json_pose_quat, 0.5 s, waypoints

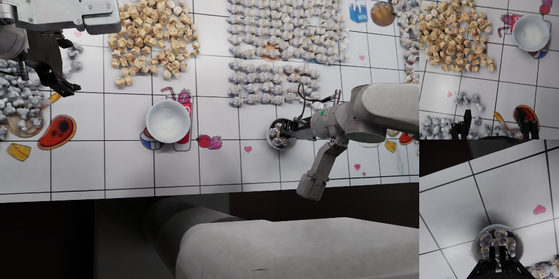R 244 -200 40, 0 0 -100, 27 96 0, 7. L 339 264 137, 8 -42 -90, -98 -19 0, 69. Camera 149 199 707, 11 -30 -95, -2 -95 30
{"right": {"position": [0.244, -0.200, 0.040], "rotation": [0.001, 0.134, 0.991, -0.001], "gripper": 0.007}, "left": {"position": [0.339, 0.264, 0.137], "rotation": [0.139, 0.752, -0.623, 0.168], "gripper": 0.069}}

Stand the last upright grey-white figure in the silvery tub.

{"right": {"position": [0.244, -0.199, 0.040], "rotation": [0.001, 0.135, 0.991, -0.001], "gripper": 0.022}, "left": {"position": [0.339, 0.264, 0.136], "rotation": [0.138, 0.752, -0.622, 0.168], "gripper": 0.070}}
